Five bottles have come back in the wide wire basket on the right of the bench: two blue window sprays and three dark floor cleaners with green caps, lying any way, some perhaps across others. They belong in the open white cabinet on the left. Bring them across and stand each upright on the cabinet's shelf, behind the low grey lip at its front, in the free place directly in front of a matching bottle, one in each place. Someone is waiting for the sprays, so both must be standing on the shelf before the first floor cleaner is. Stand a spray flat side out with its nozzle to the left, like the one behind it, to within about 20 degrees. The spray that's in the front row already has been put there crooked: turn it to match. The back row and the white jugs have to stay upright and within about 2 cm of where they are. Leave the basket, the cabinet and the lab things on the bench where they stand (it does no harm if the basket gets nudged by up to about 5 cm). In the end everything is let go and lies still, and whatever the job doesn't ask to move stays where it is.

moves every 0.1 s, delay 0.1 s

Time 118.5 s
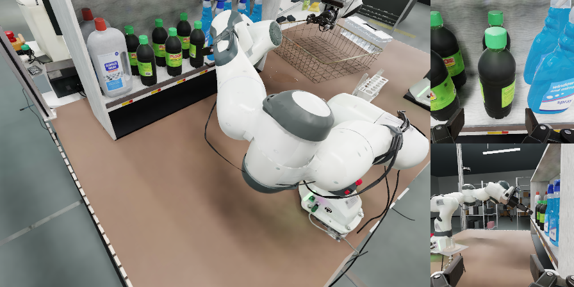C549 R636621563435500424424500565088e764550566 L500622482447552566577498563079e537584321

L505502491
L503502494
L502502497
L500502499
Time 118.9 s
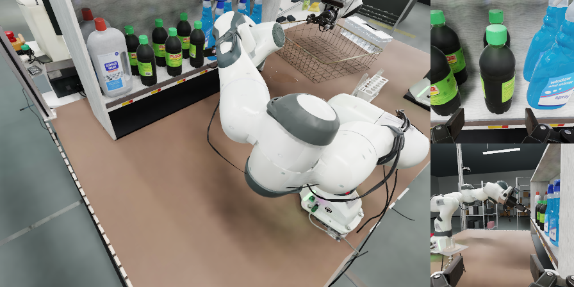C549 R636621563435500424424500565088e764550566 L502622479447552566577498563079e538583319

L500502499
L500503499
L500503499
L500502499
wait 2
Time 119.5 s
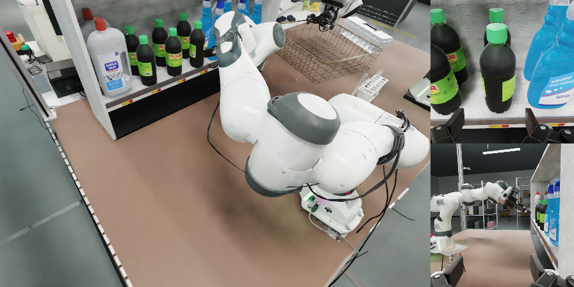C549 R636621563435500424424500565088e764550566 L502623479446553566577498564079e538583319

hold
hold
hold
hold
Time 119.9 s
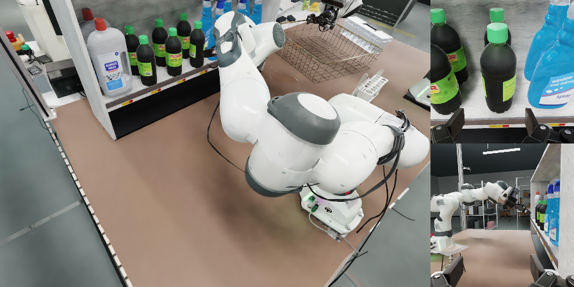C549 R636621563435500424424500565088e764550566 L502623479446553566577498564079e538583319

hold
hold
hold
hold
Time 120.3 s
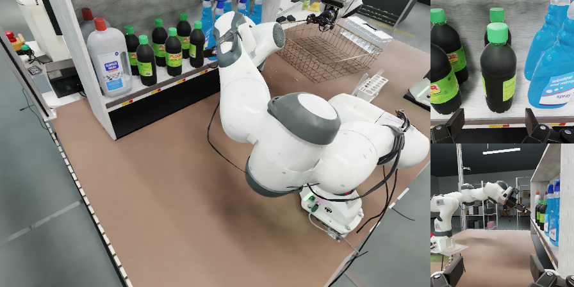C549 R636621563435500424424500565088e764550566 L502623479446553566577498564079e538583319

hold
hold
hold
